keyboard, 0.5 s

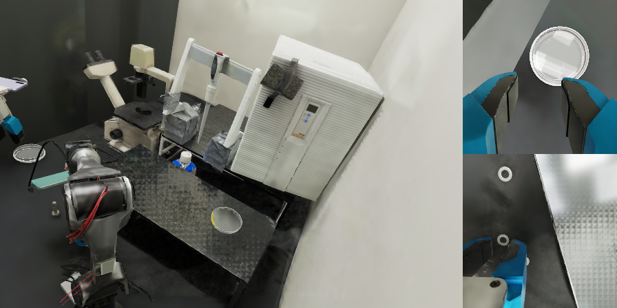R -238 754 513, 2 100 1, 72 -2 70, 26. L -636 685 813, -1 95 30, 100 1 -1, 44. Camera 782, 15 54 83, 96 -27 0

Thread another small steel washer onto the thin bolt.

R> d2 f2 s1 L> x1
